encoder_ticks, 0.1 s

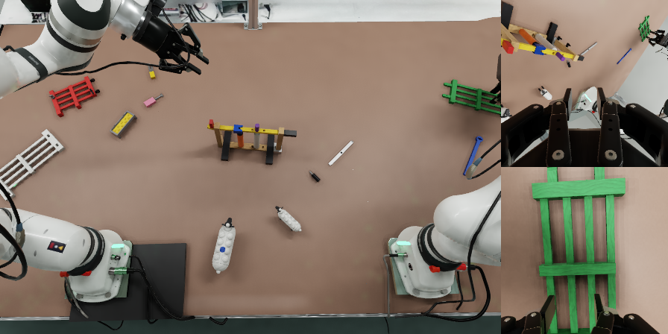R joints -25 46 -13 -88 13 131 -112, 567 -933 47, -2 2 -100, 93 -36 -3, 48. L joints -15 -7 -8 -121 -54 114 -19, 444 157 402, -14 -73 -66, 39 -66 64, 34. Camera -85 30 1055, 34 0 -94, -1 -100 0
1760,2569,1903,1047,2193,3539,775,48,1874,1967,1960,667,1437,3346,1834,34

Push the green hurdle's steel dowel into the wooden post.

1757,2572,1909,1050,2194,3553,754,48,1874,1973,1958,671,1438,3347,1833,33
